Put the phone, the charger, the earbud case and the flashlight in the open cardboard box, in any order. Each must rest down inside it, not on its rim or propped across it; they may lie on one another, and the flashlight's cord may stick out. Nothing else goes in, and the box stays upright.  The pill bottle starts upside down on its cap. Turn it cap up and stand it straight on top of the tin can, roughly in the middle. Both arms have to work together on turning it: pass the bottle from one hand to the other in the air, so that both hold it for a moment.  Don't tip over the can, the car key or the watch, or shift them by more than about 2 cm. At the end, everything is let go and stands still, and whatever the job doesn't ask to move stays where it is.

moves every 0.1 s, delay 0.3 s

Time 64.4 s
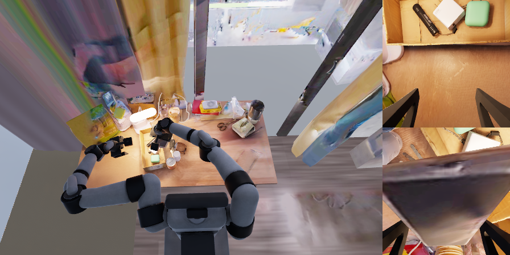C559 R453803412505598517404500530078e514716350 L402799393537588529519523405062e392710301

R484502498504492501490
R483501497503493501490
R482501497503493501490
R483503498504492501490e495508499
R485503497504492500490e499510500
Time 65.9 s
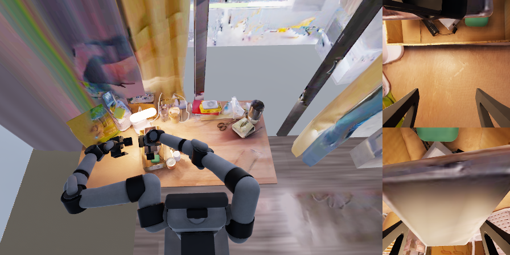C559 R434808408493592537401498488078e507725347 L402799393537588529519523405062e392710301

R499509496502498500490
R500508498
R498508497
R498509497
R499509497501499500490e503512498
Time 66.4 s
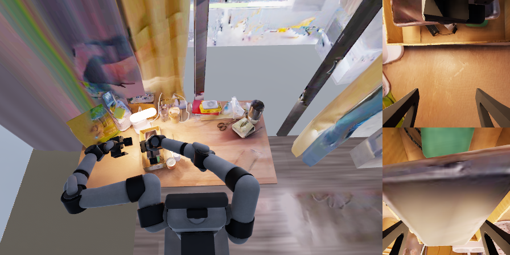C559 R435816405493591540402501481078e509730347 L402799393537588529519523405062e392710301

R499507498e503512499
R498507496
R499507496
R499503498
R498502499
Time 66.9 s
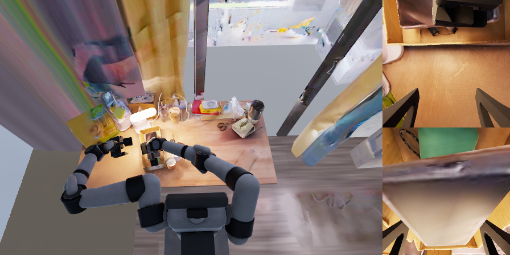C559 R436820404492591541402501480078e510734346 L402799393537588529519523405062e392710301

R499504499
R498504498
R497503498e502508498
R497502498e502509498
R497503497
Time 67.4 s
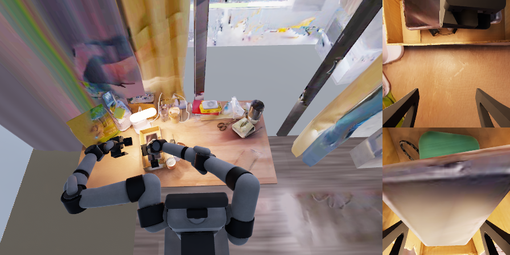C559 R436822402492591541402501479078e510736345 L402799393537588529519523405062e392710301

R499504498
R498503499
R498502499
R497502498
R496502498
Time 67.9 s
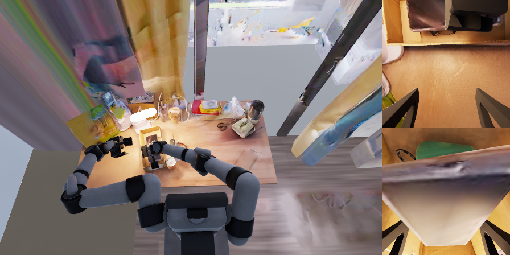C559 R436825401492591541402501479078e510738345 L402799393537588529519523405062e392710301

R496503498e501508498
R496502499e502509498
R498501499
hold
R499498501
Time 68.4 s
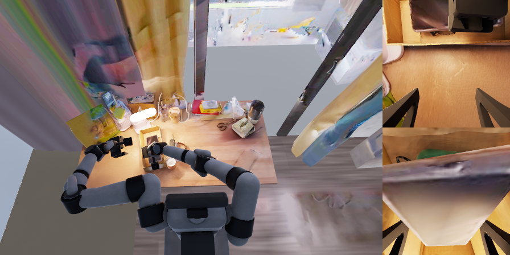C559 R436827401492591541402501479078e510739344 L402799393537588529519523405062e392710301

R498498501
R498498500
R498498500
R498498500
hold
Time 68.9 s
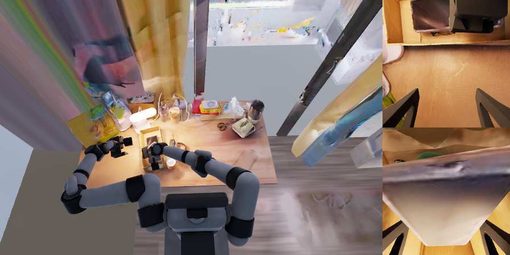C559 R436827401492591541402501480078e511741344 L402799393537588529519523405062e392710301

hold
R499499499500500500514
R499499500500500500509
R499500500500500500507
hold
hold
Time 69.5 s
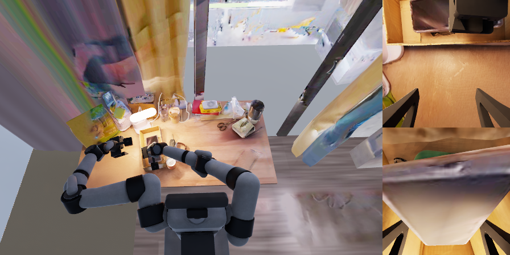C559 R436827401492591541402501480083e511741344 L402799393537588529519523405062e392710301

R502501500
R502501500
hold
R501502500
R501502500
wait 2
R502494499499501500500
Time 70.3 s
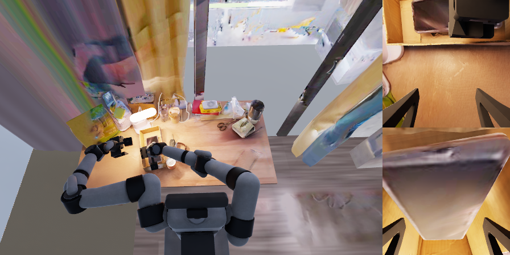C559 R435826401492591542402500479086e511741344 L402799393537588529519523405063e392710301

R504487497498502499500
R508482495496505498500
R513481496494507496500
R520482496492509495500
R525482496491511495500
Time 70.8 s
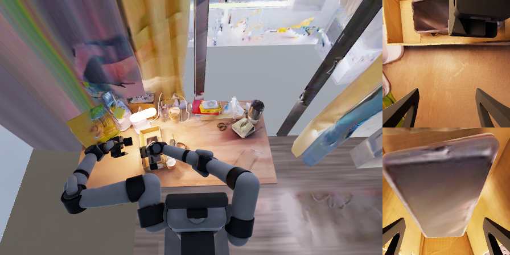C559 R435824399492591540402500481086e513741345 L402799393537588529519523405063e392710301

R523488498493510497500
R520494499495508498500
R518497499496508498500
R516496499496508499500
R512495500496506499500
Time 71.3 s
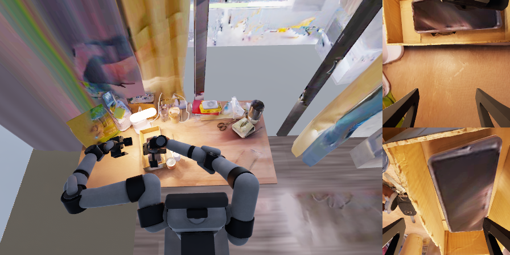C559 R444815396505596527400506496086e521741348 L402799393537588529519523405063e392710301

R513496500496507499500
R515497499497508500500
R516498498497508500500
R518499498496508500500e514492504
R513499498496506500500e509488505
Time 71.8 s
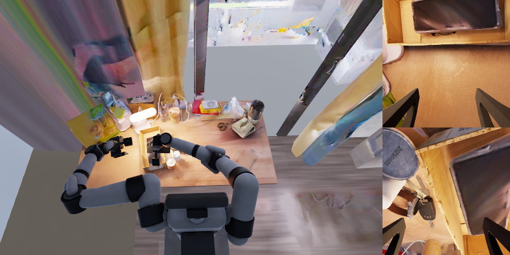C559 R451813396510598520401508508086e526742349 L402799393537588529519523405063e392710301

R513497501498505500500
R513498498497507501500
R515499496497508501500
R517501497497508500500e515491503
R514501496497507501500e512487504
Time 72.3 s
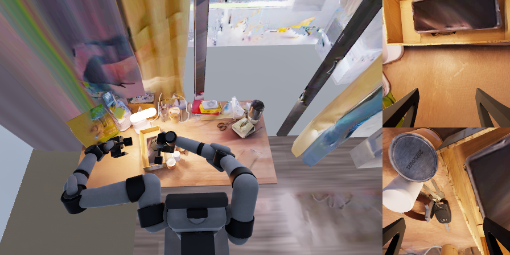C559 R457812395511599513402508518086e532740350 L402799393537588529519523405063e392710301

R512498499498506501500
R512498500498506502500
R510500497498506502500
R510501497498506502500e511492502
R509501497498505502500e509489502
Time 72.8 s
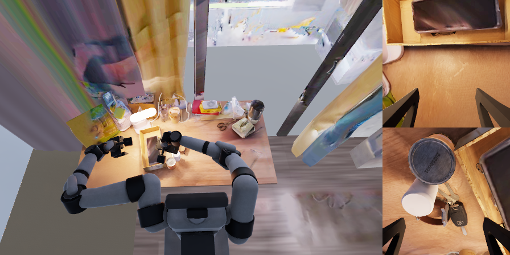C559 R463812394510599507405508530086e538738351 L402799393537588529519523405063e392710301

R509499499499504501500
R507499500499504501500
R505501497499503502500
R505501497499504502500
R505501497499504502500e506491501
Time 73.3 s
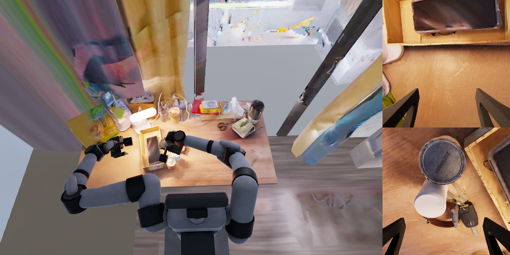C559 R467811393508600504407506537086e543736351 L402799393537588529519523405063e392710301

R505502497499503502500e505490502
R506500499500503501500
R507500500499504502500
R505500498499503502500
R504501498499503502500
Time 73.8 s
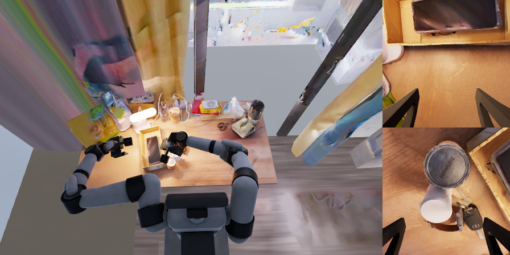C559 R469812392505600502409504541086e545734351 L402799393537588529519523405063e392710301

R503501498499503502500
R503501498499503502500e504495500
R503501497499503502500e505495500
R505502497499502501500
R504501499
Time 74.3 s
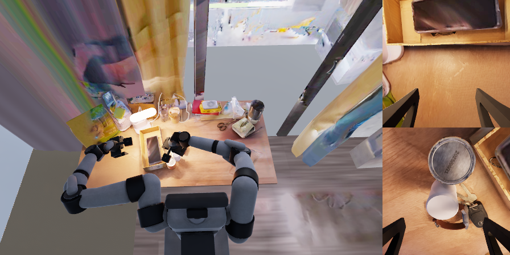C559 R471812392502600501411501545086e548734351 L402799393537588529519523405063e392710301

R502501499
hold
hold
hold
hold
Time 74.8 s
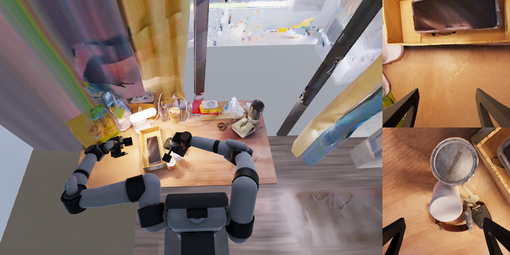C559 R473813391501600500412501547086e550734351 L402799393537588529519523405063e392710301

hold
hold
hold
R500505500500500500482
R500509500500500500482
R499511499500500500491
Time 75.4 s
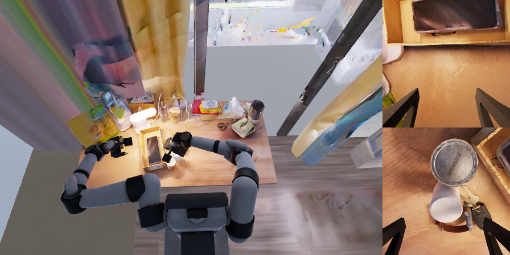C559 R472813391500600500412501548086e550734351 L402799393537588529519523405063e392710301

R499512499
R498511499
R498509500
R499508500
R498508499
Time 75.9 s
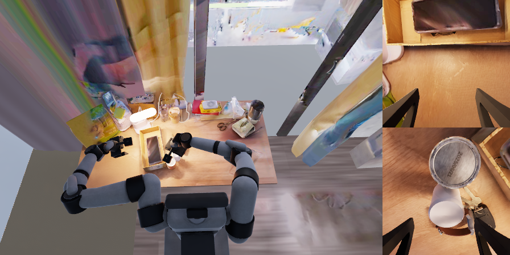C559 R473816391500600500413500549067e549735351 L402799393537588529519523405063e392710301

R498508499
R498508499
R499507499
R499506499
R499506499
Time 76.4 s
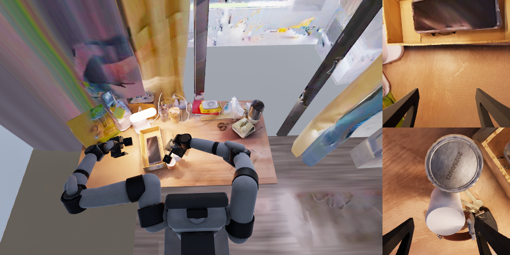C559 R473819392500600500413500549067e548736350 L402799393537588529519523405063e392710301

R498507499
R498507499
R498507499
R498507499
R499507498
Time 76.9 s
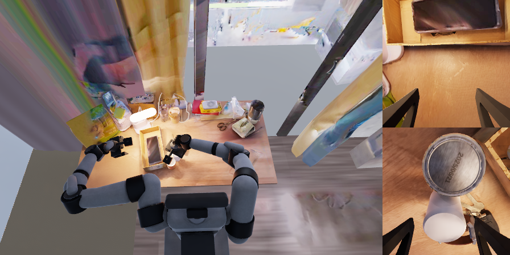C559 R473821392500600500413500549067e547737350 L402799393537588529519523405063e392710301

R499506498
R499505499
R499503500
R498502499
R498502499
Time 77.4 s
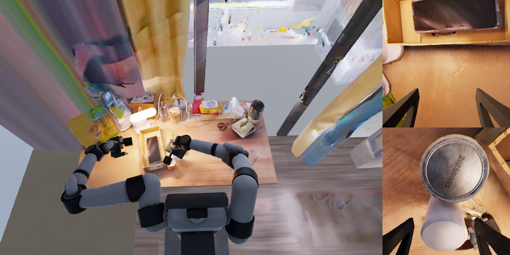C559 R472823392500600500413500549067e546738350 L402799393537588529519523405063e392710301

R499502499
R499502499
hold
R500502500
R499502499
R499502499
R499502500
R499502500
R500502499
R499502499
R499502499
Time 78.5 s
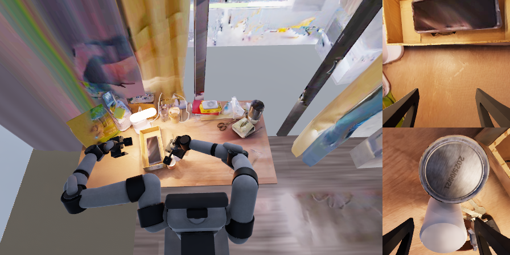C559 R472823392500600500413500549067e546738350 L402799393537588529519523405063e392710301

R499502499
hold
hold
hold
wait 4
R500500500500500500460
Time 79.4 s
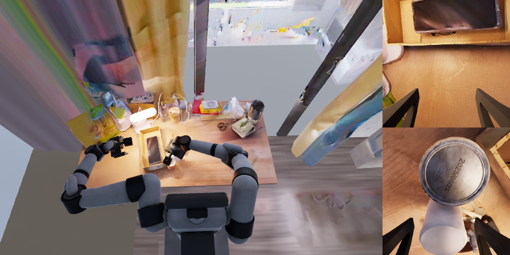C559 R472824391500600500412500548067e546739350 L402799393537588529519523405063e392710301

R500500500500500500460
R500500500500500500471
R500500500500500500484
R500500501500500500484
R500500500500500500484
hold
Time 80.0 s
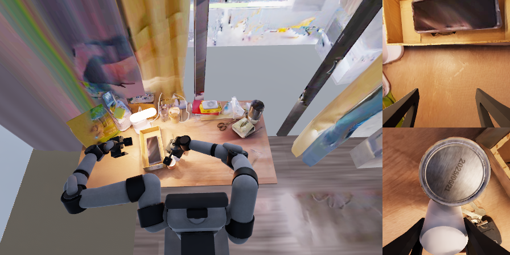C559 R472824391500600500412500548041e546739350 L402799393537588529519523405063e392710301

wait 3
R505495501 L503499499499499497509
R509491501 L506498498498498494509
R509492502 L505498499498499494505
R509490502500501503490 L507498498498499494500
R507488500499501506490 L513497497497498492500
R509487502499501506490 L517495497496498490500
R510487504499502505490 L516497496496499491500
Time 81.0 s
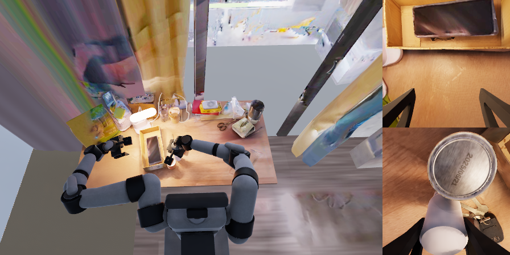C559 R474823391499600500412499548041e549738349 L404798392542587528522520405071e392710301

R507486502499501506490 L516496497497499492500
R505486501499501508490 L517495497497498491500
R506487501499501508490 L517494497497498491500
R508488501498502508490 L516494496497499491500
R505490501498501506490 L512496497498500494500
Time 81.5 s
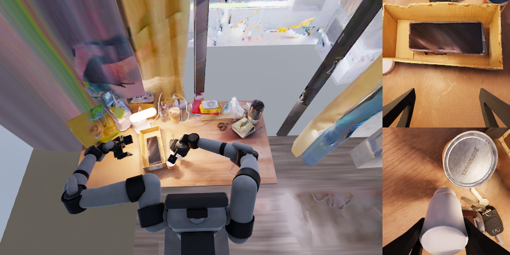C559 R477818390489599498413492549041e557736348 L410797391553581525528511405071e392711301

R504490501499501506490 L513496498498500494500
R502489498499501508490 L516494497498499492500
R503487498498501509490 L517494496497498491500
R506488499498501509490 L517494496497499491500
R504492499498501507490 L512495497498499494500
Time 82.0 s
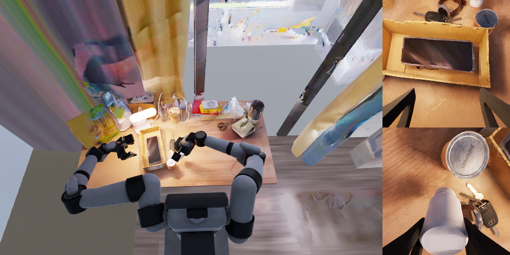C559 R480814391479598496415484550041e563735347 L415795389561576523531504405071e392711301

R502492498498501507490 L512496497498499494500
R501490497498501509490 L514495497497499493500
R502488497498502510490 L515494497497499492500
R504489498498502509490 L517494496497499491500
R502492498499501507490 L513496497498499493500
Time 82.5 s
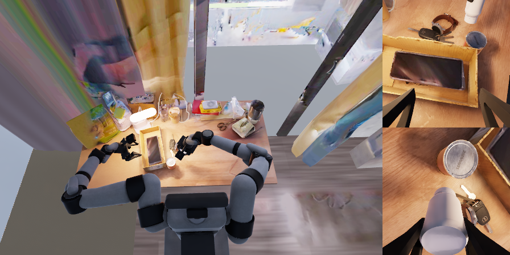C559 R481809389464593493419473551041e570734344 L423793388571567522534495406071e392711301

R501491498499501507490 L513496497498499493500
R500489497498501509490 L515495496497499492500
R502488498498501510490 L517495495496499491500
R503489498498501509490 L517495495497498491500
R501492498498501506490 L513497497498499493500
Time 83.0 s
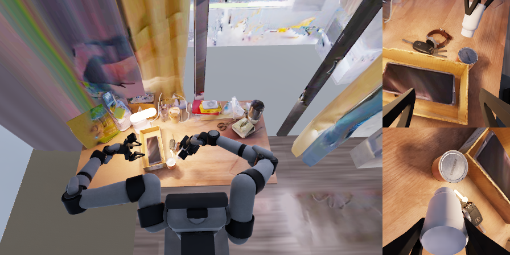C559 R482805388452587492424463554041e575734341 L429791386578559522536487408071e393711301

R500491498498501507490e507506493 L512498496497499493500
R500488497498501510490e508506492 L514496496497499492500
R502489496498501510490 L516496495497499491500
R503491496498501509490 L518496494496499490500
R500491499499501507490 L513497496498499493500
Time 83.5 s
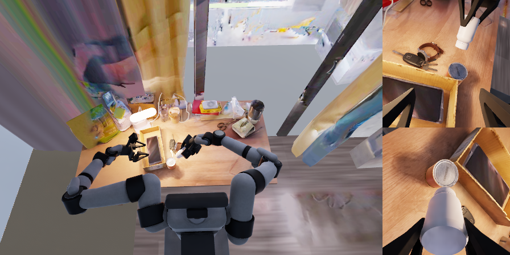C559 R482801387440580490430455556041e579736338 L434789385584549522536478409071e393712301

R500490498499501507490 L513498496498499494500
R500488497498501509490 L515496497497498492500
R502487497498501510490 L517495496497498490500
R502489498498501510490 L517496495497499490500
R501492498498501506490 L512498496498500493500
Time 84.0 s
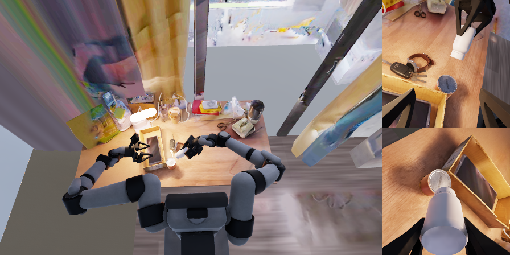C559 R483798385431572488437449558041e582737335 L440787383589540522535470411071e393712301

R501492499498501507490 L513497497498499493500
R502489498498501509490 L515495497497498492500
R502488497498502510490 L518495495496499490500
R503489498498502509490 L517496495497499490500
R502492499499501506490 L512498496498499494500
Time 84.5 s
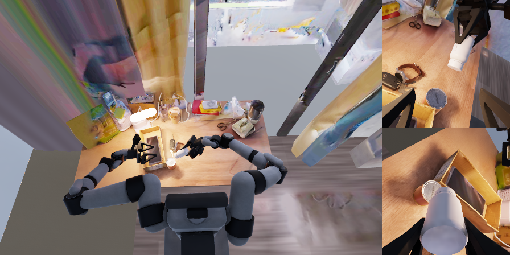C559 R483793383421559486446441560041e584738333 L446785382593528523533461414071e393714300

R501491499499501507490 L513497496498499493500
R501488499498501510490 L514495498497498491500
R502489498498501510490 L516496496497498490500
R502490498498502509490 L516496495497499490500
R503493500498502506490 L511497497498499494500
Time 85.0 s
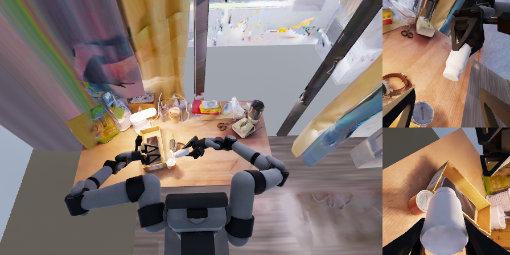C559 R484789381413548486455436562041e585740331 L452784380595517525530453417071e393716300

R503493500499501506490 L510496498498499494500
R501490500499501508490 L511496498498499492500
R502491500498501508490 L512497497498499492500
R502493500498501507490 L512497496497499492500
R501492501499502507490 L511496497498499493500
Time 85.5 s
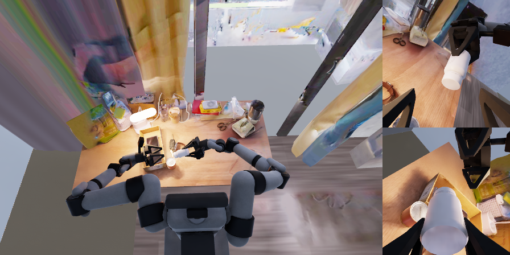C559 R484786379408537485463433564041e586742329 L457782379596508527527447419071e393719300

R501493501499502506490 L509497498499499494500
R501493500499501506490 L508497498498499494500
R501493501499501506490 L508497498498499493500
R501494502499501506490 L508497498498500493500
R501494502499501505490 L508498498498500494500
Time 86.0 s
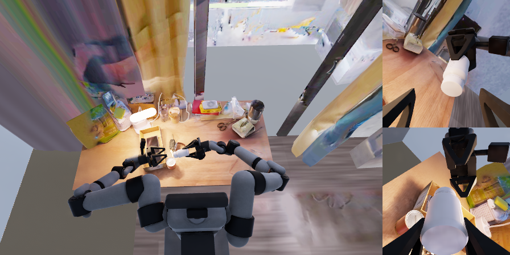C559 R484783378404525486472431567041e586744327 L461782378596498529523441422071e393722300

R500493502499501505490 L507498498498499494500
R500492502499501506490 L506498498498499494500
R500494502499501506490 L507498497498499494500
R500495502499501504490 L506498499499499496500
R500494503499501504490 L506497499499499494500
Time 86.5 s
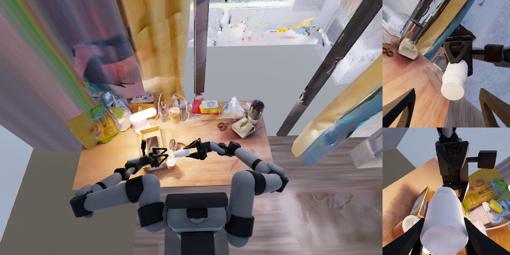C559 R485782377403518486477430568041e586746326 L464781378595490531518437424071e394725300

R500494503499501506490 L506497500498499491500
R500495503499501507490e495511497 L506498498497499489500
R500496502499501506490 L505500499496498490500
R500496501499500503490 L504501499496498491500
R500497501 L505500499497498491500
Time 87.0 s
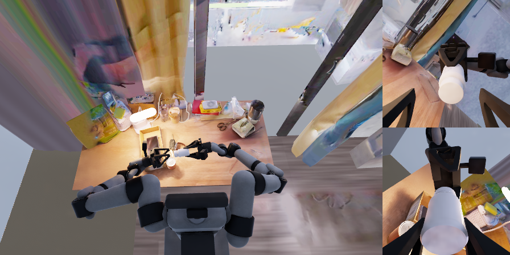C559 R485781377401510486483430569041e585749326 L466780377592481533512434426071e394728300

R500497502 L503501499498499494500
R500497502 L502501499
R500497502
R500497502
R500497502
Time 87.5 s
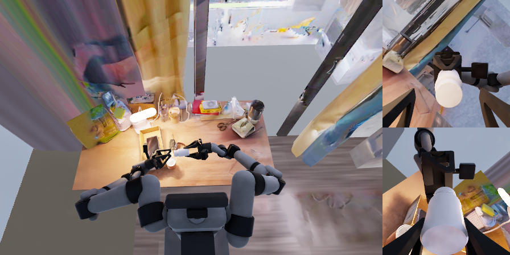C559 R485780377401507487486430570041e584751325 L468780377589471536506430429071e395732299

R500497502
R500497502
R500497502
R500498501
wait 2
R501498501
R501498501
